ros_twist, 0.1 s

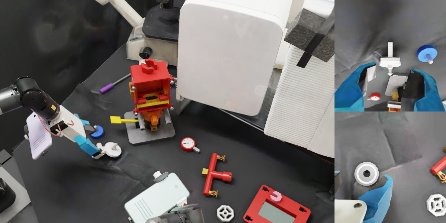R 191 -233 57, 29 37 -88, 92 -37 15, 77. L 279 93 88, 31 -20 -93, 56 83 1, 54. Camera -191 -482 1119, 53 34 -78, 54 -84 0

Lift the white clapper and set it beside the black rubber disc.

right_twist: {linear: {x: 0.000, y: 0.000, z: 0.000}, angular: {x: 0.00, y: 0.00, z: 0.00}}
right_gripper: {position: 0.078}
left_twist: {linear: {x: 0.000, y: 0.000, z: 0.000}, angular: {x: 0.00, y: 0.00, z: 0.00}}
left_gripper: {position: 0.054}
